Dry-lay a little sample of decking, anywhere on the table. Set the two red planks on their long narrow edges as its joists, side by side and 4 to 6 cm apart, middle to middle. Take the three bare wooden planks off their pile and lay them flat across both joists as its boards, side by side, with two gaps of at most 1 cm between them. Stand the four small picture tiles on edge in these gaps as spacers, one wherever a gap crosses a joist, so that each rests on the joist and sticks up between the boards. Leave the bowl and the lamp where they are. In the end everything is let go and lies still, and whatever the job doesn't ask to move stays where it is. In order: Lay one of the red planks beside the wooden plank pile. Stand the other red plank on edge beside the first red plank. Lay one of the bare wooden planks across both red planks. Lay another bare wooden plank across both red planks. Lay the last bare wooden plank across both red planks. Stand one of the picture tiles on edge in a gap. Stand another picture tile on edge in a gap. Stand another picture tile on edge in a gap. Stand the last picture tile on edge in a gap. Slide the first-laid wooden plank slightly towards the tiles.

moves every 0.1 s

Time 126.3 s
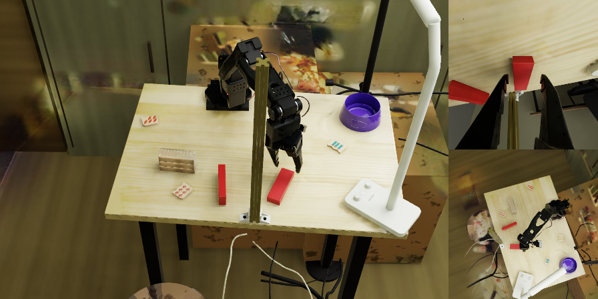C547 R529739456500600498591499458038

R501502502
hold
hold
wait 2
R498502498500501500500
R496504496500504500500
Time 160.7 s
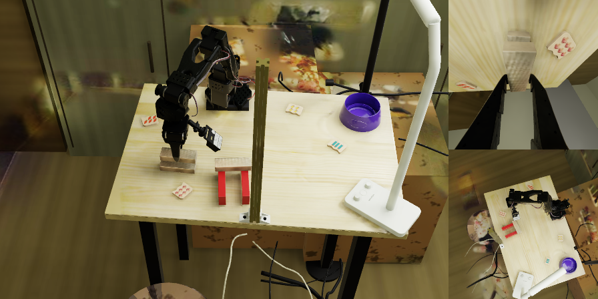C547 R474734461499600501486501401024

R519477482495495502500
R530481476494494502500
R540489475495492501500
R545496476496492500500
R544506482500492499500
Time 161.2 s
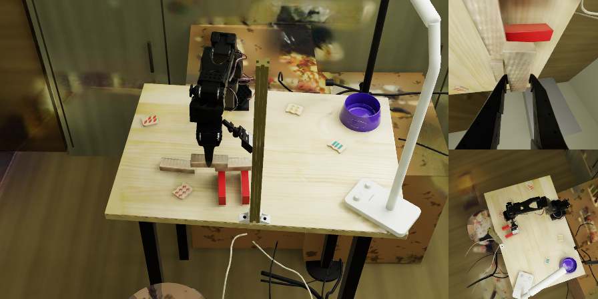C547 R492728450498600491497491400024

R540511487502493499500
R526514494505496499500
R514515498506497500500
R505513500504499500500
R501510501503500500500
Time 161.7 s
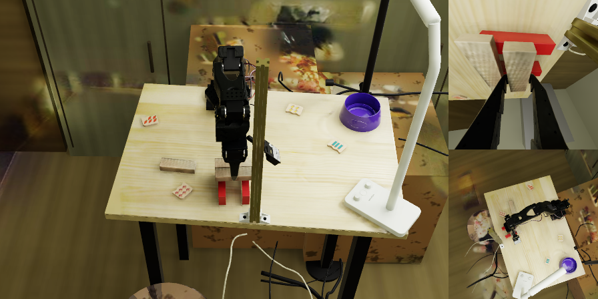C547 R502734448499600499503499400024

R500505501
R500503501
hold
hold
hold
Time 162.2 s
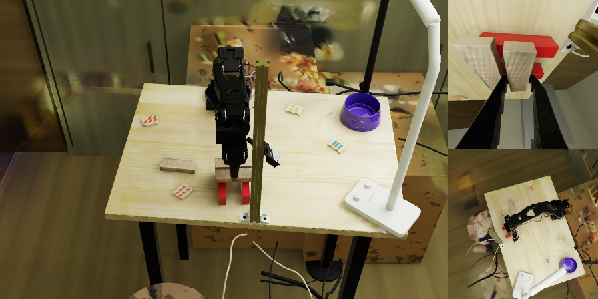C547 R502735448499600501503501400024

hold
R499502499
R496503499
R497503500
R499503500
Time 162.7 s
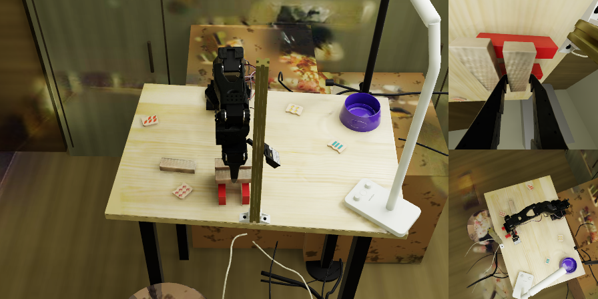C547 R502736448499600500503500400024

R499502500500500500514
R498502500500500500507
hold
hold
hold
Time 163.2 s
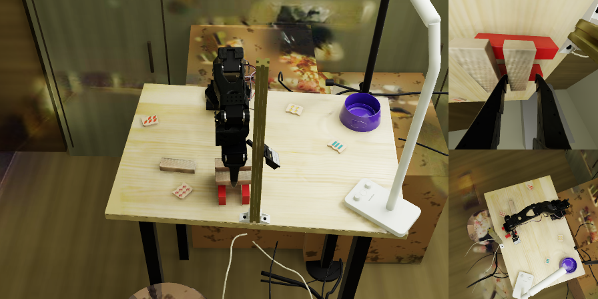C547 R502736447499600500503500400031

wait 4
R500498500
R500496500
R500489499497500500500
R500483499495500500500
R490484501495500500500
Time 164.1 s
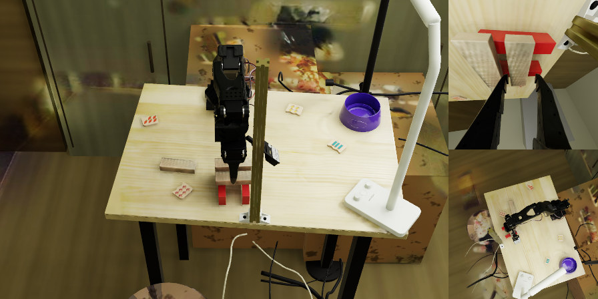C547 R501733447499600497503497400031

R479489504497501500500
R468494511499505500505
R463497515501507500505
R461500520501509500505
R461503523500509500500
